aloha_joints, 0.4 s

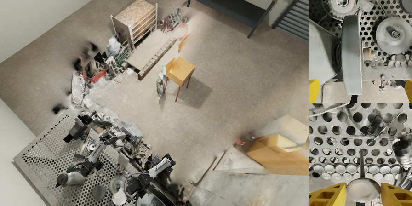R joints 1 110 93 -77 2 0, 347 -224 119, -6 -3 -100, 3 -100 2, 36. L joints -17 77 98 -84 -6 -13, 273 170 312, 47 -2 -88, -3 -100 0, 94. Camera 78 199 1639, -31 -25 -92, -63 78 0
[-0.291, 1.341, 1.702, -1.458, -0.112, -0.220, 1.00, 0.026, 1.920, 1.624, -1.341, 0.031, 0.003, 0.38]

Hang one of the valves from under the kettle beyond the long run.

[-0.291, 1.341, 1.702, -1.458, -0.112, -0.220, 1.00, 0.006, 1.825, 1.541, -1.281, 0.003, -0.033, 0.00]
